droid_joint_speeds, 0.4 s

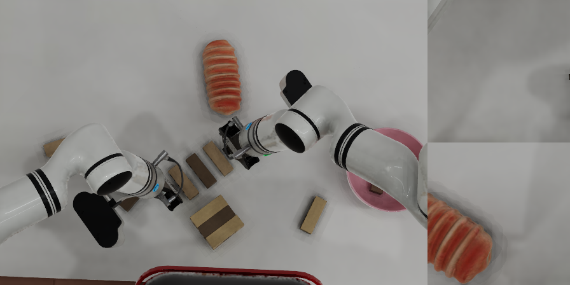R joints 65 112 -154 -44 82 41 98, 362 -4 15, 10 29 -95, -75 -61 -26, 0. L joints -36 -105 138 77 -48 -61 -185, 282 99 12, 6 -21 -98, 76 64 -9, 0. Camera 104 15 1061, 25 1 -97, 4 -100 0

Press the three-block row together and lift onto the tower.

[0.04, 0.04, -0.08, -0.13, -0.14, -0.02, 0.28, 1.00, -0.15, -0.12, -0.04, -0.18, -0.02, 0.00, 0.00, 1.00]
